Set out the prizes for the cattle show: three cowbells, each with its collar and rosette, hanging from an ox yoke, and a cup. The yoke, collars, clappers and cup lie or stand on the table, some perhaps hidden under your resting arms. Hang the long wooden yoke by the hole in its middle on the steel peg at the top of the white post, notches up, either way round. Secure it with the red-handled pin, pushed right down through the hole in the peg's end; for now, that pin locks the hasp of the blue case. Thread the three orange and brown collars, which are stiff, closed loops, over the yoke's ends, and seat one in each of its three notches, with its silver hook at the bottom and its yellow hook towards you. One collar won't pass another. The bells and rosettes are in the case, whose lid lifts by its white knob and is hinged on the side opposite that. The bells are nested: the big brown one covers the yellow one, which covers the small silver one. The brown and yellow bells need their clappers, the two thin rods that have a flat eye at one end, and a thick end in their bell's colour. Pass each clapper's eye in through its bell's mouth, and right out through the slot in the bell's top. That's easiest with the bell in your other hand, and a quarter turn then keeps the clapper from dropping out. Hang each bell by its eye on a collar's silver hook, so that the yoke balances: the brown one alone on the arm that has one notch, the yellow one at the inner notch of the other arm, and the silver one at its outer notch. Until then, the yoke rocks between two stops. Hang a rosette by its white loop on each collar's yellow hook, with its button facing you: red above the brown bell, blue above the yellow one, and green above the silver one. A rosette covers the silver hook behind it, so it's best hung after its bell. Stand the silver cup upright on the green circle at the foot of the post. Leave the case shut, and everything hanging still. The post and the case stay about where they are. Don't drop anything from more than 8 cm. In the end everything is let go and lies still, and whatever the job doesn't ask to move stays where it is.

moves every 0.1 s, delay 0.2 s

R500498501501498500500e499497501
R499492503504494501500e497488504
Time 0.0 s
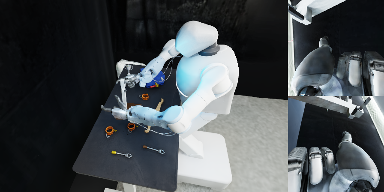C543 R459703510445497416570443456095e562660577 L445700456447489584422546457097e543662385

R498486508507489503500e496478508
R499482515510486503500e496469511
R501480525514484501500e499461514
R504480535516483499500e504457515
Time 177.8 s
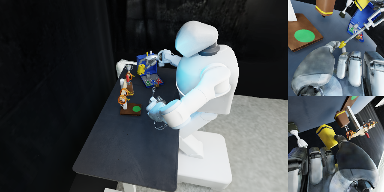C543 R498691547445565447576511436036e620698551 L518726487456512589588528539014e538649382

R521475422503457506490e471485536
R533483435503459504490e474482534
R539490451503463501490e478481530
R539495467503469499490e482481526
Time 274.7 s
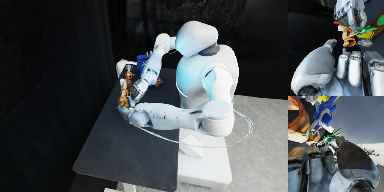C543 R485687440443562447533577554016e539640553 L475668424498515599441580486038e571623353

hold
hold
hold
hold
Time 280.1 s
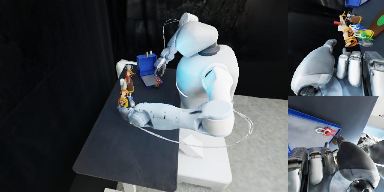C543 R537727571501594466600499501029e592615596 L475668424498515599441580486038e571623353

R499506499
R500512498
R501513498500501500500
R501513498e494510501
R501512498e494509501
R500506499
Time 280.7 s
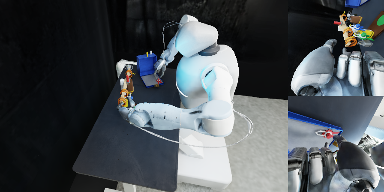C543 R536732570501594466600500501029e592618596 L475668424498515599441580486038e571623353

R500505500
R500507500
R501507499
R501507499
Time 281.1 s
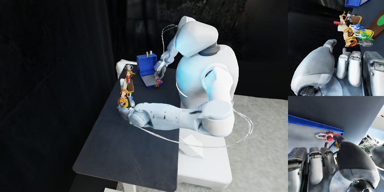C543 R536735569501594466600500501029e591621597 L475668424498515599441580486038e571623353

R501504500500500500469
R501501500500500500469
R501501500500500500487
R500501500500500500487
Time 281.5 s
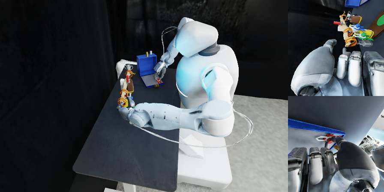C543 R536736569501594466600500501016e591623597 L475668424498515599441580486038e571623353

R500500500500500500487
R501494500
R501488500
R499489500
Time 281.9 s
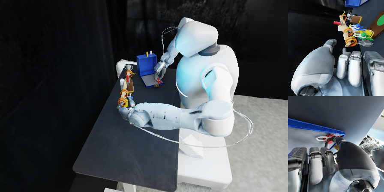C543 R537735569501594466600500501016e591622597 L475668424498515599441580486038e571623353

R499489500
R499487500
R498488500
R499494500
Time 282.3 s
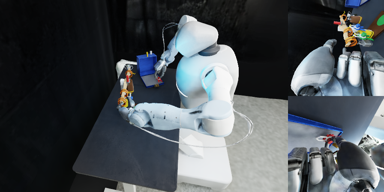C543 R537730569501594466600500500016e591617596 L475668424498515599441580486038e571623353

Re495497498
Re495498498
hold
hold
